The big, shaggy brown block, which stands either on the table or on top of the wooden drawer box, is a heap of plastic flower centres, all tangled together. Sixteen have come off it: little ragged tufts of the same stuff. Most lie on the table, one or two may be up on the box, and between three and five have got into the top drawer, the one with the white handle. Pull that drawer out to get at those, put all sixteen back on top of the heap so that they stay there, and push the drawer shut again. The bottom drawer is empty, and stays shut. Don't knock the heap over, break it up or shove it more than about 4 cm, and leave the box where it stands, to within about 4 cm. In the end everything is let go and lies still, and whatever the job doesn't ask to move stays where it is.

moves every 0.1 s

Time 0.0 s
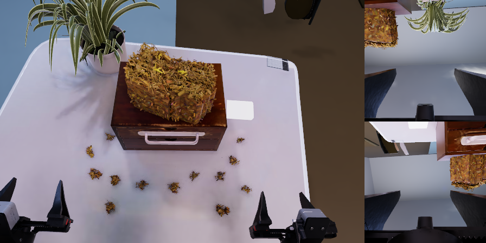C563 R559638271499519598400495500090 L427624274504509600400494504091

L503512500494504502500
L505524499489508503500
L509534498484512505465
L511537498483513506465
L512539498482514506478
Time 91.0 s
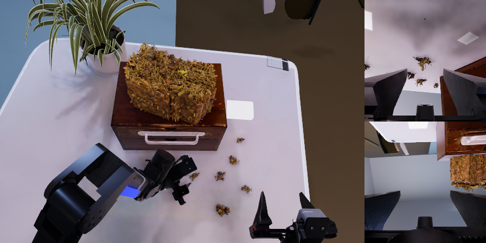C563 R559638271499519598400495500090 L508705295560575528458500591056

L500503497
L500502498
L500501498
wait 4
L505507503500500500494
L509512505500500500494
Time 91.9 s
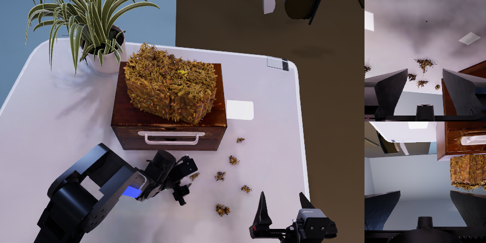C563 R559638271499519598400495500090 L509707295560575526459501591052

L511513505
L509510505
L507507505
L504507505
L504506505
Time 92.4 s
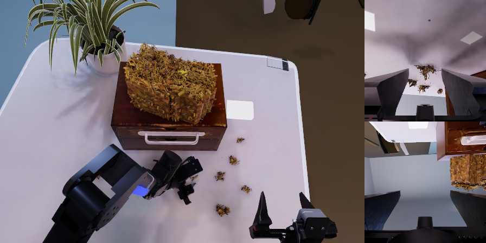C563 R559638271499519598400495500090 L513711296561575526460501592050

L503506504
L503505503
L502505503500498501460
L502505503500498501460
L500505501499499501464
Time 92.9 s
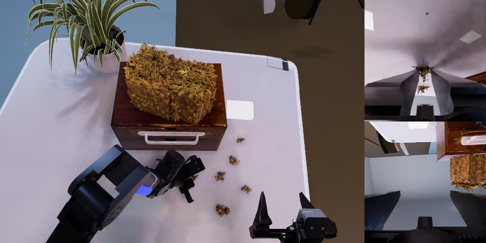C563 R559638271499519598400495500090 L515712298561574527460500592018

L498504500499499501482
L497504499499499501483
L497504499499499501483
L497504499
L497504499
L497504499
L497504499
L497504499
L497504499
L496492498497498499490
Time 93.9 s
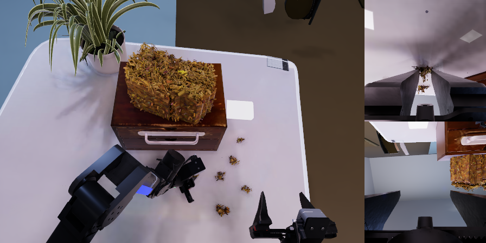C563 R559638271499519598400495500090 L515712298561574527460501592018

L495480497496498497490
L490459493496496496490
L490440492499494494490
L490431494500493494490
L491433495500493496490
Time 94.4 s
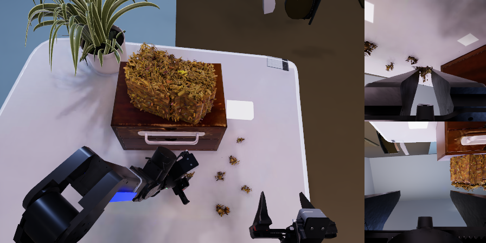C563 R559638271499519598400495500090 L509692294562574527452507588018

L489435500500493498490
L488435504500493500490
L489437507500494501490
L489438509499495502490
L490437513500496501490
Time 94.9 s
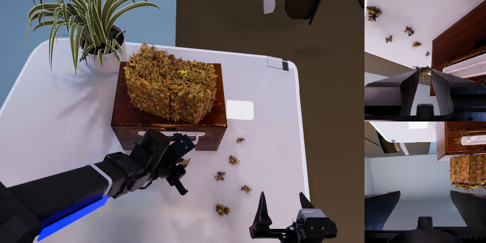C563 R559638271499519598400495500090 L504663296558575532444508583018

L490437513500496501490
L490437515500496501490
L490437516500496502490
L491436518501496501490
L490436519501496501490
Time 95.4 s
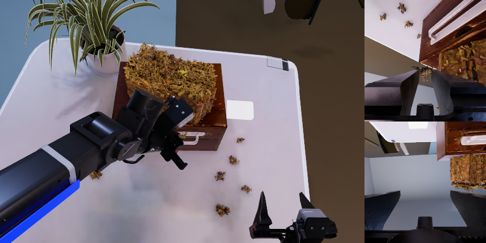C563 R559638271499519598400495500090 L500635305554576535439507579018

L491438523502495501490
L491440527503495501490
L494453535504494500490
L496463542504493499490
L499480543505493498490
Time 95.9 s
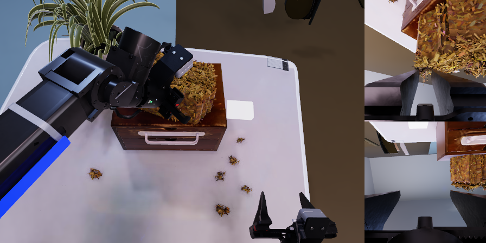C563 R559638271499519598400495500090 L499614322551574544432503573018

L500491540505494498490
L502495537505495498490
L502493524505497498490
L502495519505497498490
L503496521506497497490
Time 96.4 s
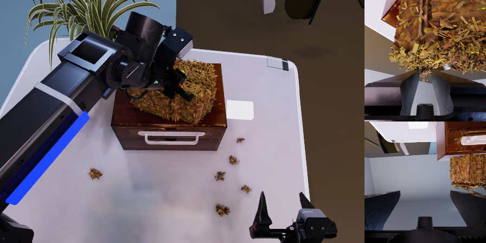C563 R559638271499519598400495500090 L500616334548572549427502569018

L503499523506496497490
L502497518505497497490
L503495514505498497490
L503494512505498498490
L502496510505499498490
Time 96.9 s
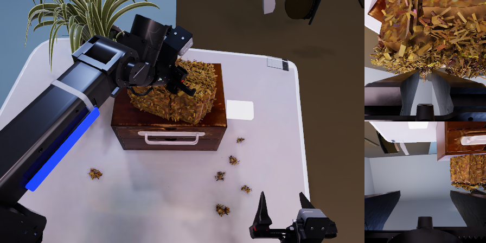C563 R559638271499519598400495500090 L501620340547571553425501566018

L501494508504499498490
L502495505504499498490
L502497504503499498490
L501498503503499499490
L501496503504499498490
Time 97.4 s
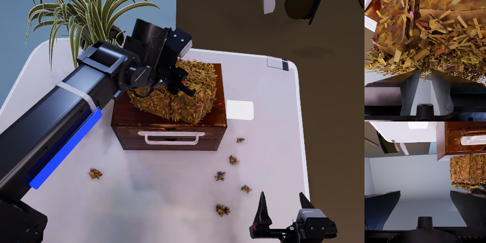C563 R559638271499519598400495500090 L501622341547569554424501565018

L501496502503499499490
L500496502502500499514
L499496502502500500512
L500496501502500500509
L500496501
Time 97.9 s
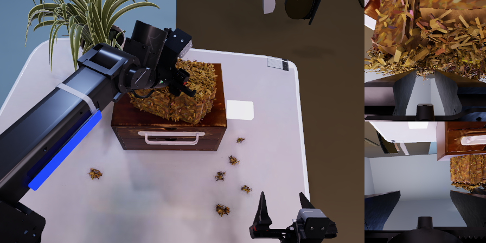C563 R559638271499519598400495500090 L501622341548568555424501565028

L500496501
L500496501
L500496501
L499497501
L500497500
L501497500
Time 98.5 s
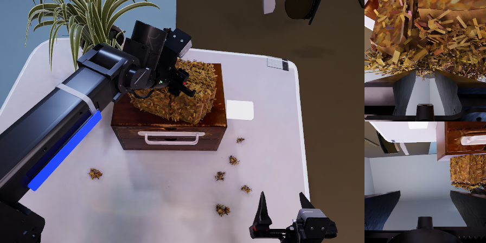C563 R559638271499519598400495500090 L500622342547568556423500564028

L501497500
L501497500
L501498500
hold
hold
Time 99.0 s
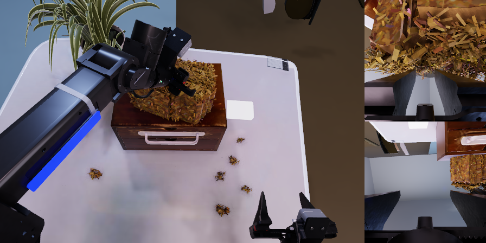C563 R559638271499519598400495500090 L500621342547568556423500564028

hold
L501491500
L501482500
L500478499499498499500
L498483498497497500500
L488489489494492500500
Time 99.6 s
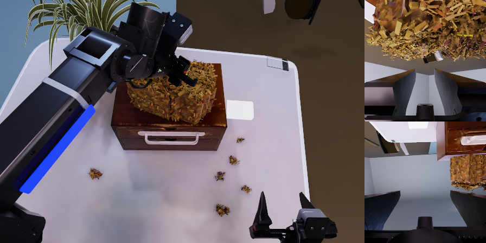C563 R559638271499519598400495500090 L500612341547567558422501563028

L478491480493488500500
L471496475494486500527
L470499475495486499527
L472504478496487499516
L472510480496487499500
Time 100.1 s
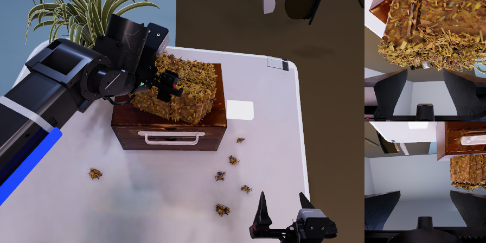C563 R559638271499519598400495500090 L488611330536572559412505548055

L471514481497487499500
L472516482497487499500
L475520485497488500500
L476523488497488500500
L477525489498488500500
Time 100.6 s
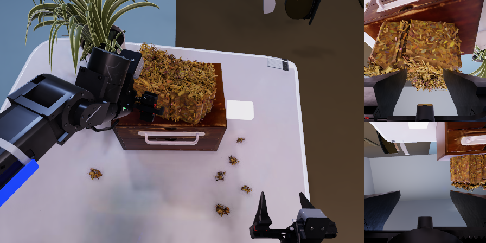C563 R559638271499519598400495500090 L476621321526576560405507532055

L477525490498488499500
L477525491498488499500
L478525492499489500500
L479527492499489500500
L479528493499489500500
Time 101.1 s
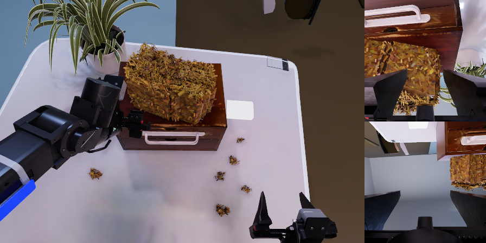C563 R559638271499519598400495500090 L465635316516579559402508516055

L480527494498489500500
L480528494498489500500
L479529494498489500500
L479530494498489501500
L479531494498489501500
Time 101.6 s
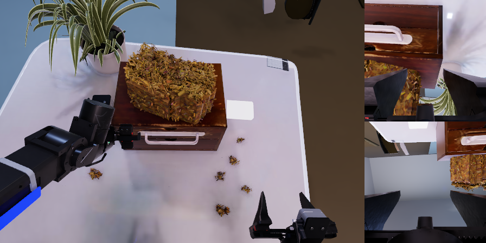C563 R559638271499519598400495500090 L456649312507582557400508501055

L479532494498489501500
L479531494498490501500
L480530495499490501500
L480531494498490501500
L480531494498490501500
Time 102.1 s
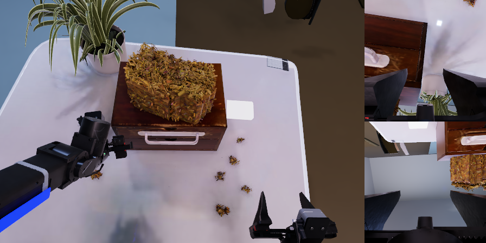C563 R559638271499519598400495500090 L448665309499584554401507487055

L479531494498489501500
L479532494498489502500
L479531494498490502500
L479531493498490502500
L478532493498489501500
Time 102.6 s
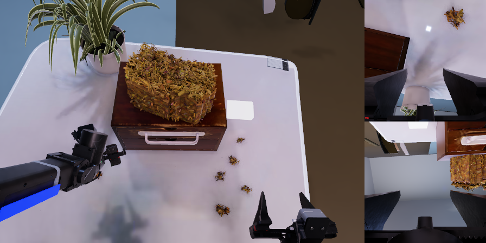C563 R559638271499519598400495500090 L439680306490586549404504473055

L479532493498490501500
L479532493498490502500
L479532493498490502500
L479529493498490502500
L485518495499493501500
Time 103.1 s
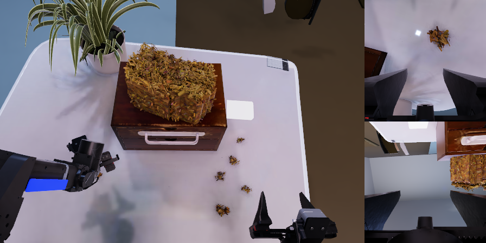C563 R559638271499519598400495500090 L430694303483588544408502461055

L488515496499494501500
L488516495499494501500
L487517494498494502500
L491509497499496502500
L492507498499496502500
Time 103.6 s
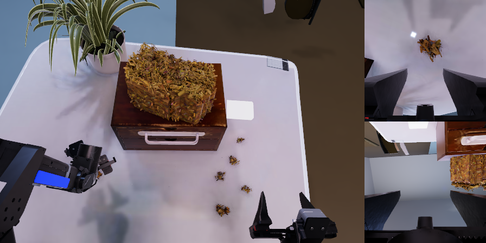C563 R559638271499519598400495500090 L427701302481589542410501456055

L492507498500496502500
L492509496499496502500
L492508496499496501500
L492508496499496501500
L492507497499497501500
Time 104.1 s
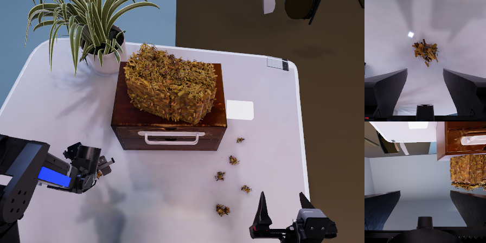C563 R559638271499519598400495500090 L425704301479589540412501452055

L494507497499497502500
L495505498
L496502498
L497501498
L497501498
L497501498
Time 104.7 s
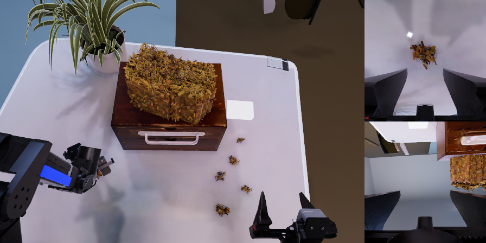C563 R559638271499519598400495500090 L424705301478589540413500451055

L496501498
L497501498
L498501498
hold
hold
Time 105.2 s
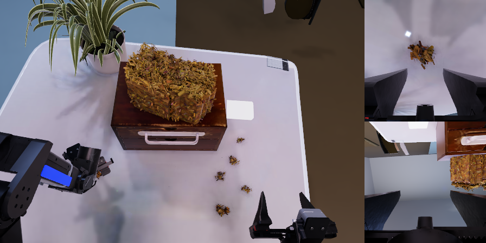C563 R559638271499519598400495500090 L423705301477589539413499450055

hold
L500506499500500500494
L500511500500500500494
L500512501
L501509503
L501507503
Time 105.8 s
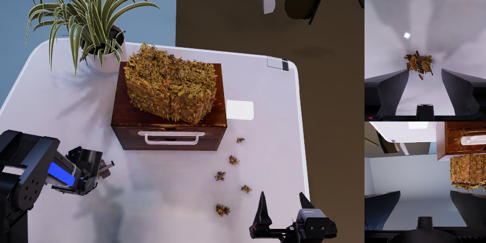C563 R559638271499519598400495500090 L423710300476589538413498450050

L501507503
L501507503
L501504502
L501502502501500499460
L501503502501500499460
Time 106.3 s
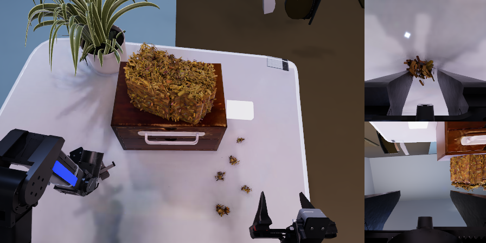C563 R559638271499519598400495500090 L423713301476589539413499450028

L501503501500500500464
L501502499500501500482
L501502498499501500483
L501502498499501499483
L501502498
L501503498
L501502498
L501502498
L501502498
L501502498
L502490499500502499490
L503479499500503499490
